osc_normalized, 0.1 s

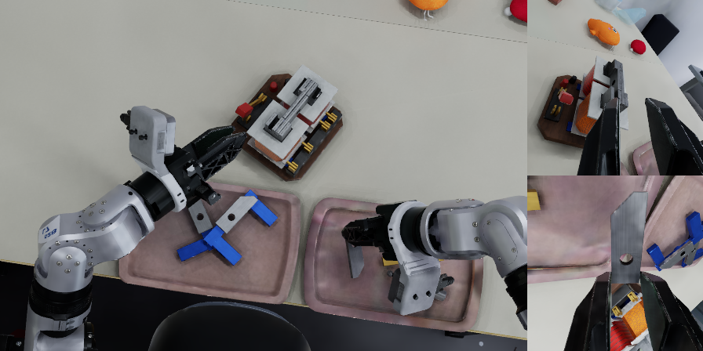R 244 -106 73, 5 53 -85, -36 80 48, 20. L 318 52 145, 75 -63 -23, -39 -69 61, 19. Camera 84 -18 916, 24 3 -97, 14 -99 0

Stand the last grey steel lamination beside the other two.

[0.036, 0.057, 0.027, 0.077, 0.032, -0.063, 1.00, 0.000, 0.000, 0.000, 0.000, 0.000, 0.000, 0.52]
